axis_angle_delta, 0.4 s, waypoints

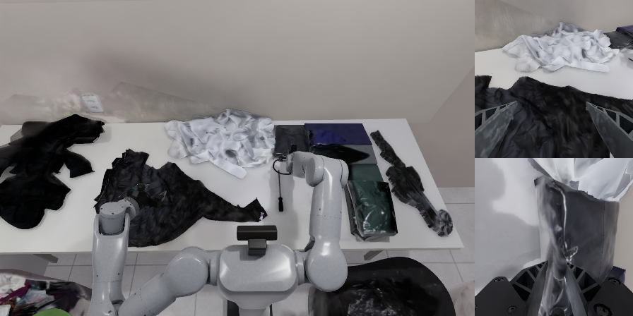R 628 -220 36, 68 -7 -73, 73 -7 68, 17. L 353 395 206, 76 -32 -57, -38 -92 1, 83. Camera -200 39 1247, 56 1 -83, -1 -100 -2

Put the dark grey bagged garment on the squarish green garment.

right position: -1.6 0.6 15.7; gripper: 0.0
